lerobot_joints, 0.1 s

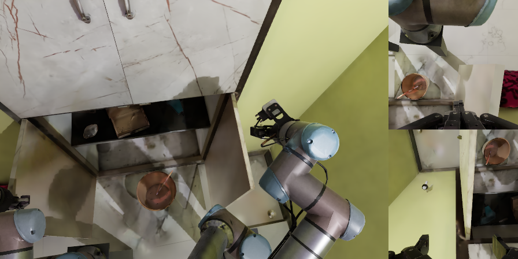R joints 46 -128 110 -94 -71 -40, 370 -360 1389, 49 -2 -87, 0 100 -2, 88. L joints 93 -129 123 -83 -90 -1, 210 456 1232, 0 0 -100, -9 100 0, 0. Camera 52 -32 2183, 38 -10 -92, -9 -99 7
{"right_j1.pos": 45.9, "right_j2.pos": -127.7, "right_j3.pos": 110.0, "right_j4.pos": -94.3, "right_j5.pos": -71.0, "right_j6.pos": -40.0, "right_grip.pos": 100, "left_j1.pos": 93.3, "left_j2.pos": -129.4, "left_j3.pos": 123.2, "left_j4.pos": -83.3, "left_j5.pos": -89.6, "left_j6.pos": -1.2, "left_grip.pos": 0}

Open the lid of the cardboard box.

{"right_j1.pos": 50.1, "right_j2.pos": -125.1, "right_j3.pos": 111.3, "right_j4.pos": -98.5, "right_j5.pos": -72.6, "right_j6.pos": -37.8, "right_grip.pos": 100, "left_j1.pos": 93.3, "left_j2.pos": -129.3, "left_j3.pos": 123.2, "left_j4.pos": -83.3, "left_j5.pos": -89.6, "left_j6.pos": -1.1, "left_grip.pos": 0}
